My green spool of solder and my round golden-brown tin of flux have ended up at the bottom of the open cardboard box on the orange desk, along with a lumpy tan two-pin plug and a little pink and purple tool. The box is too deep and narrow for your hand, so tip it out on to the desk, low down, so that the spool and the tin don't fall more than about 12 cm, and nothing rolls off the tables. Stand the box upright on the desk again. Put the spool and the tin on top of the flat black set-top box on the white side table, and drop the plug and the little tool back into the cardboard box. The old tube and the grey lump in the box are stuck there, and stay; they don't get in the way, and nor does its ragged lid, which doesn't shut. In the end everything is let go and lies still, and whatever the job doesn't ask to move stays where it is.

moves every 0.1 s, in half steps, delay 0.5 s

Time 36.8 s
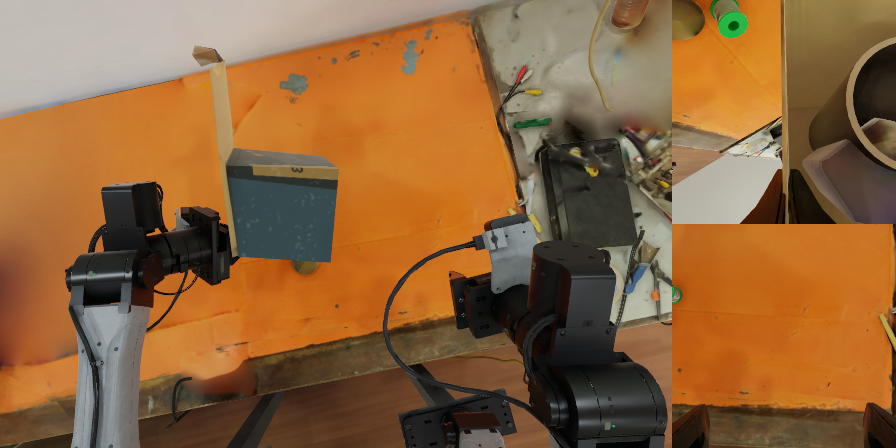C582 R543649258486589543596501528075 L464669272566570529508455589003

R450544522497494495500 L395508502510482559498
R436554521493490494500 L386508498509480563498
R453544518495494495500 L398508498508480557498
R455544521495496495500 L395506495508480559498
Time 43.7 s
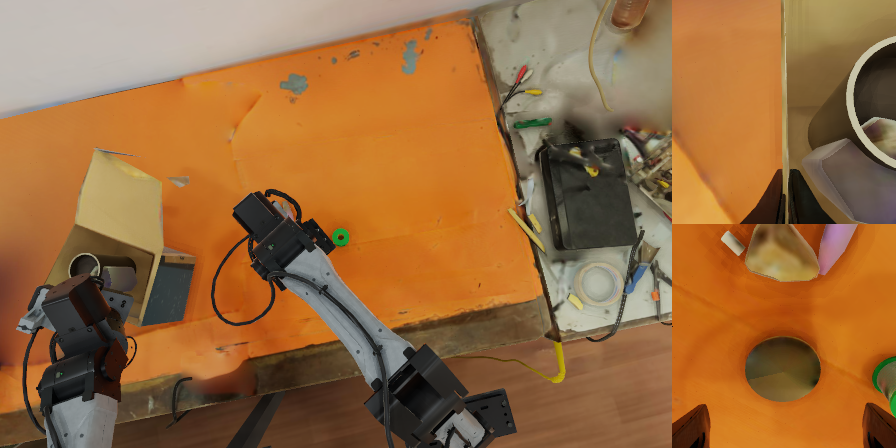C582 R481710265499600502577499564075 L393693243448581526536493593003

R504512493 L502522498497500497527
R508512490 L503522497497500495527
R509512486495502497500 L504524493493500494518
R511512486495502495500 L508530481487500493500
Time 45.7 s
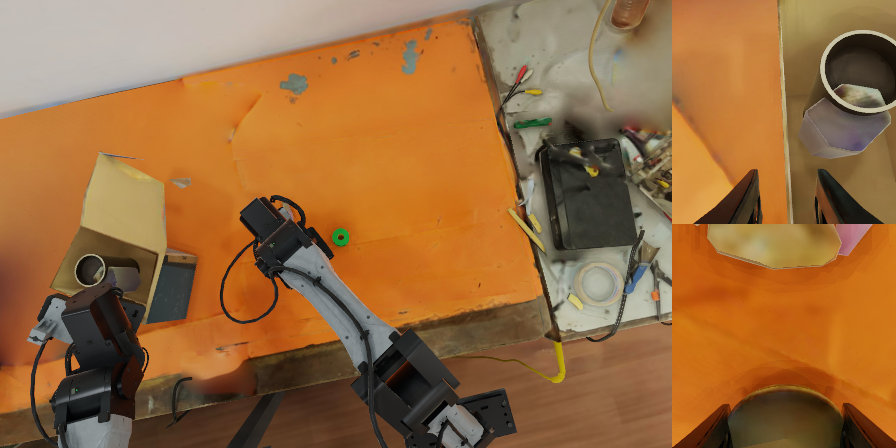C582 R481713264501600500578499562053 L400684240443577528537494593029

R490458510508498508490 L498468508509500506500
R492466508507498506490 L498474508507500504500
R494480507505500503490 L499484504505500503500
L500494502
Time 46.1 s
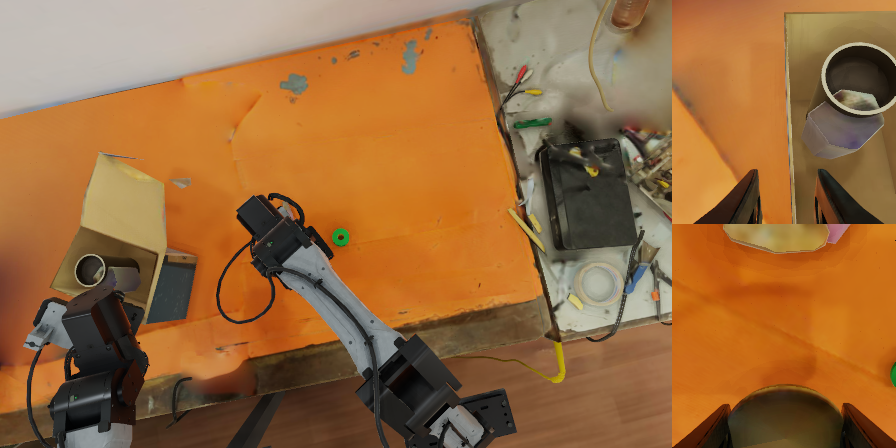C582 R482712263503600497578499562053 L399683239441577526536496593029

R502508498
R502508498
R502508498
R502508498
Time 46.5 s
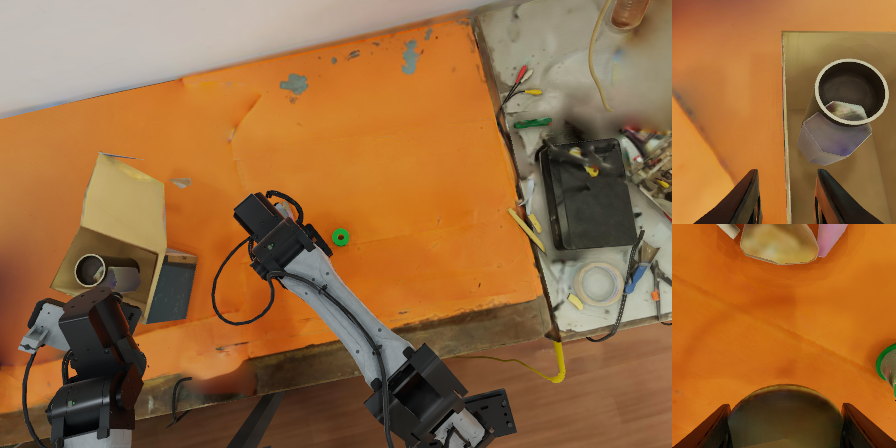C582 R481705265499600502578500562053 L399679240439574528536494593029

R502508498
R502508498
R502508498
R502506498
R500504500
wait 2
L500504500
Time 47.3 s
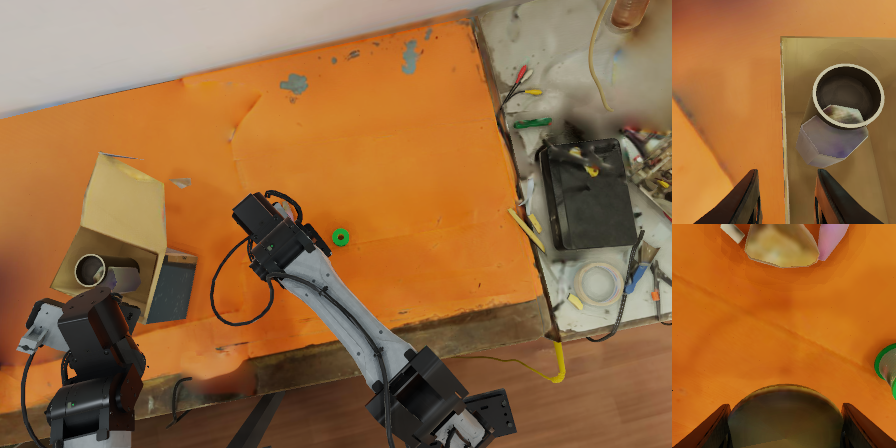C582 R481706264499600501578500562053 L399679240439574529536494593029

R527500506 L500504498
R555498510 L500504498
R581492514500498498490 L513496507497504497500
R591474524 L525488516495510495500
R590466530509496504490 L536480522493514492500
R561472521507494504490 L528482520493512492500
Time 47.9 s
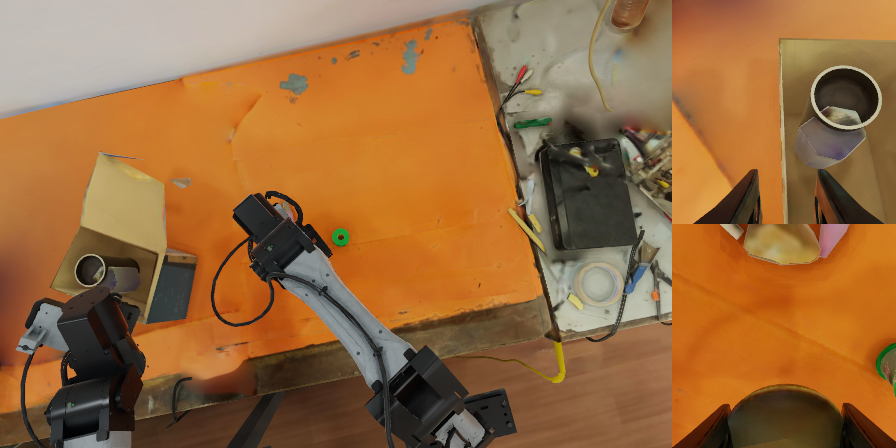C582 R481707264499600501578500563053 L399679240439573529536493593029

R561480519508492502490 L537492527488516491500
R568484519506492501490 L549504529482520488500
R584486516504494501490 L563506538478526487500
R568480519504496501490 L551506528482520488500
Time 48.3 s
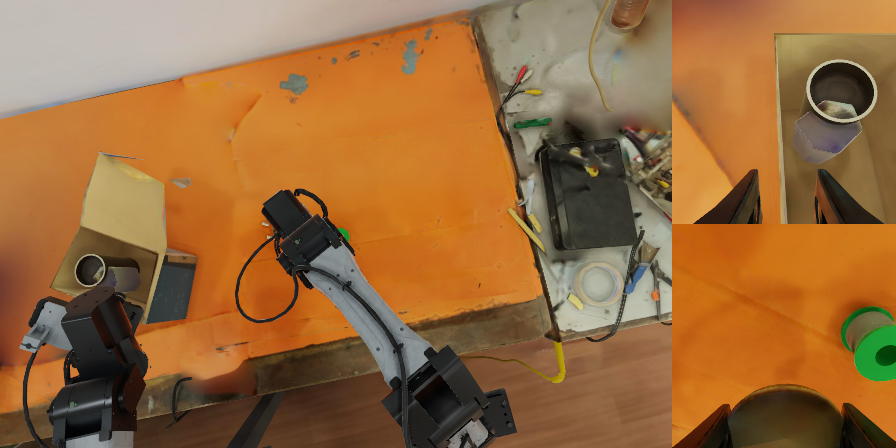C582 R495707265501600499579500561053 L402677241440574531539493592029

R567478521506496501490 L550510525482520488516
R570482517506494501490 L554518526480522487516
R585482512504492499490 L564522536481526486508
R569482513504494499490 L551520530482522488500
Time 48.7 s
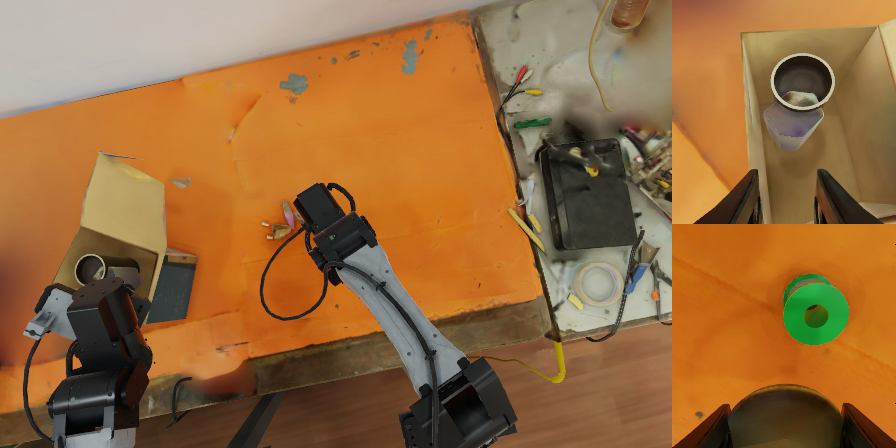C582 R505706266501600500578499563053 L408674246445576533546495589029

R568482517504494499490 L549520527482522488500
R573484514504492499490 L553518530482524488500
R585484512502492500490 L566518537480528487500
R569484511502494500490 L553518528484522488500
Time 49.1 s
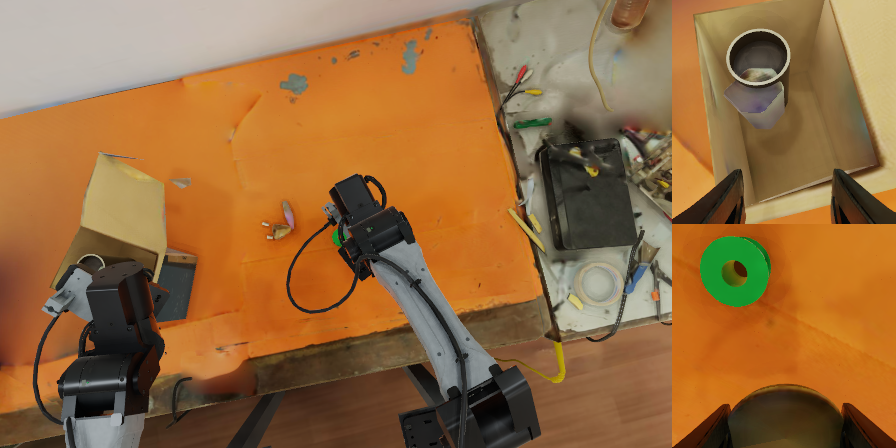C582 R517704268501600501578499563053 L416675251451580535555497584044

R567484511504494501490 L554520526482522488500
R570486507502492498490 L554522526480524487500
R584486508502492498490 L564522536480528487500
R570484509502494500490 L554522526482522488500
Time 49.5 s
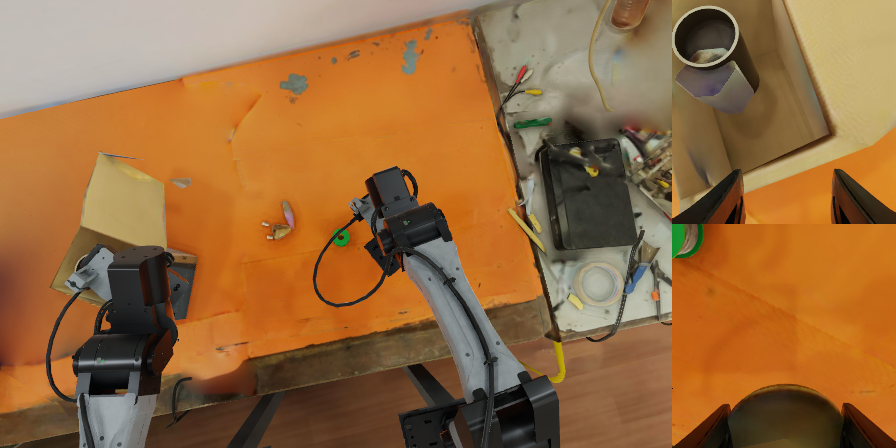C582 R526703270501600502577498563053 L422676256458584535562499578044

R568486509502494500490 L555528522480522489500
R570486507502492500490 L556530525480524487500
R582484510502492500490 L567532533478528487500
R566484508502494500490 L554530524482522490500
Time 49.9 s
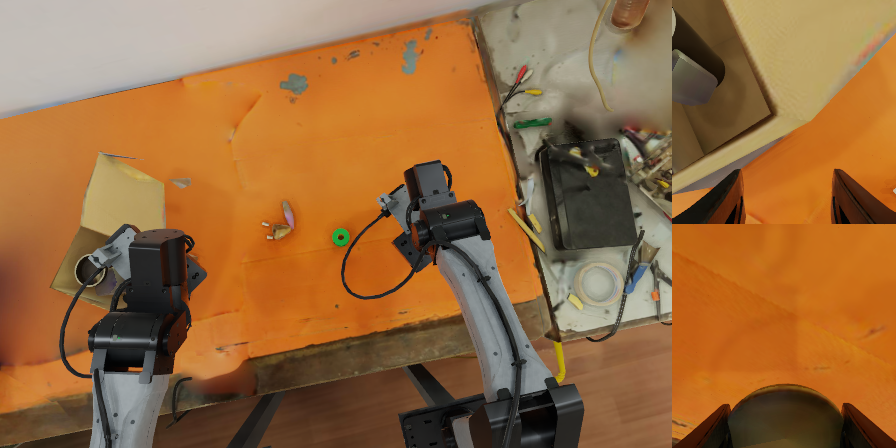C582 R540702273502600503577497564053 L431677262466587535571500570044

R565484510504492499490 L555534522480522489500
R568482515504490499490 L556540523480524487500
R582482518504492499490 L565546532478528487500
R570482517504494499490 L553542522482522490500
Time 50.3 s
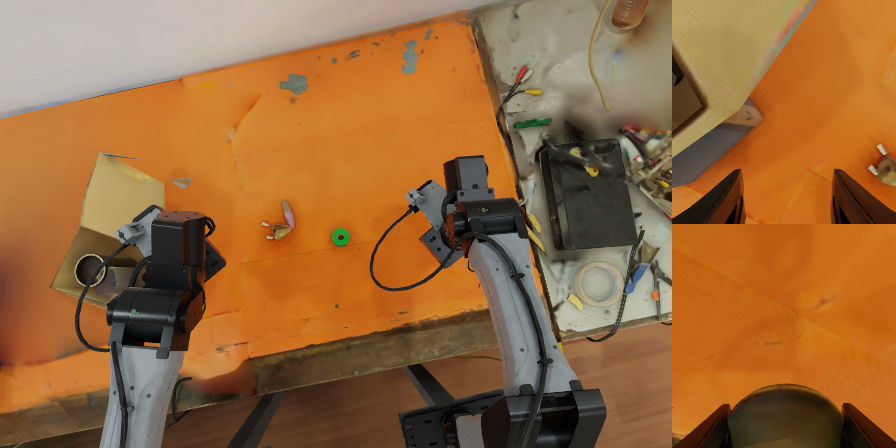C582 R552702274502600503577497564053 L439679267473590533578500562044

R568490515500494500490 L553548520480524489500
R571498513498492500490 L555550520480524487500
R583502514498492502490 L563556530480526487500
R568504509498494502490 L553552520482522490500
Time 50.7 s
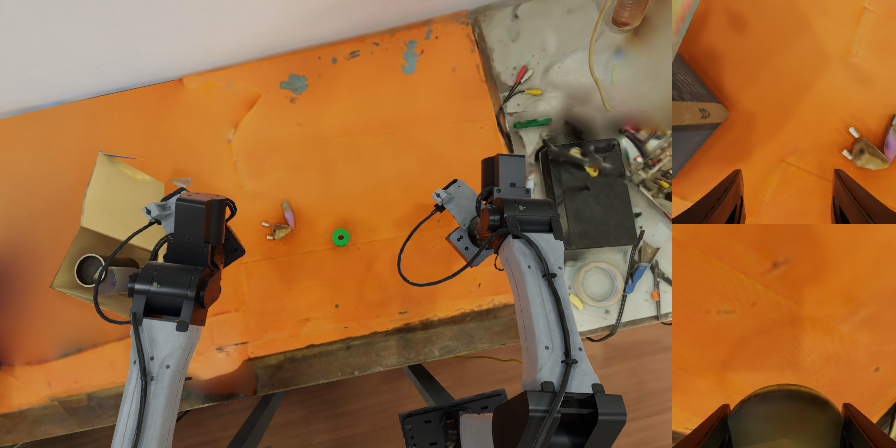C582 R563700275503600504576495565053 L446682273481593531585500553044

R566502508498494502490 L554556516480522489500
R567502511498492502490 L554556516480524489500
R581502516498492502490 L560562527480526487500
R566504508498494502490 L548556515482520490500
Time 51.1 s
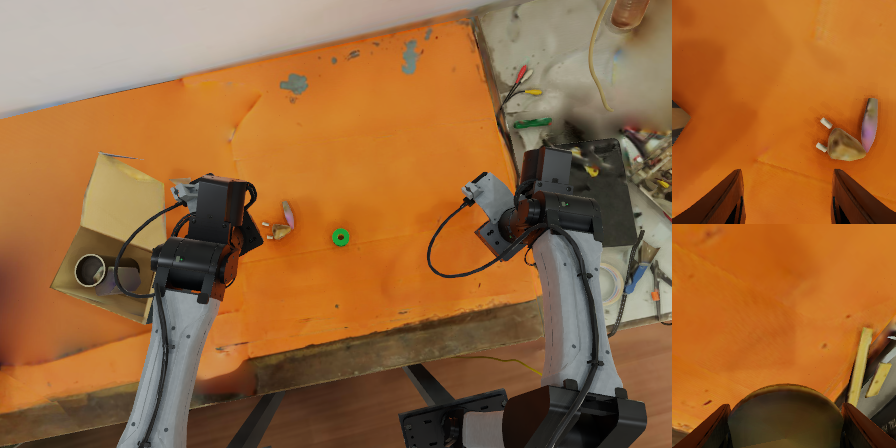C582 R574699278504600507576493565053 L454688278487595528590499544044

R564504506497494503490 L544554505482518490500
R568502507497494503490 L539546500481516492500
R581502514497494503490 L541544511484518490500
R564504506497496503490 L534540505485514493500
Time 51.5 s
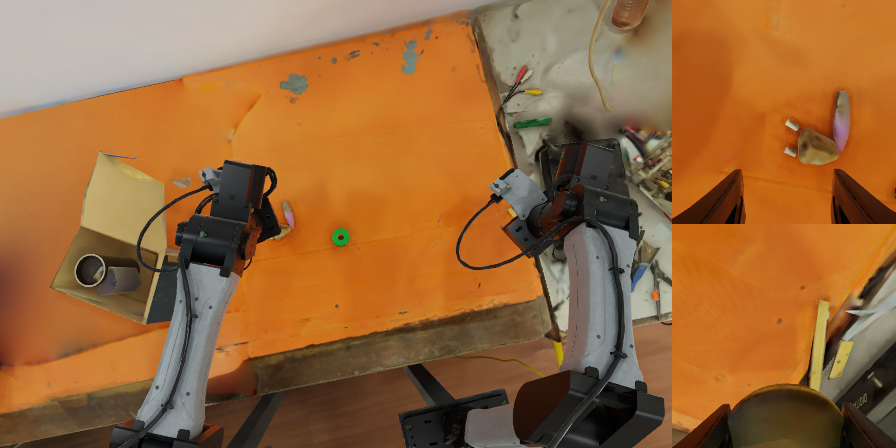C582 R586699280505600507575492566053 L461694283494597525594497535044

R563508501497494505490 L526542493483512494500
R563506501495492505490 L519538486483510494500
R577506511497492503490 L520532492487508495500
R560508505497496505490 L516530491487508495500
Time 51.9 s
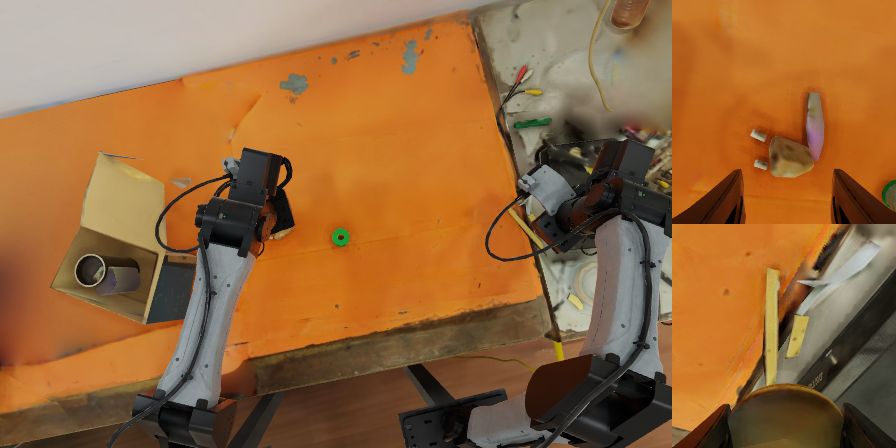C582 R598698282506600508574490566053 L467698287498598522596495528044

R560514499497496505490 L514528491489506495500
R557516500496494507490 L511528488488504497500
R562516505497494505490 L509526488488504497500
R549516502496496507490 L509526488488504497500
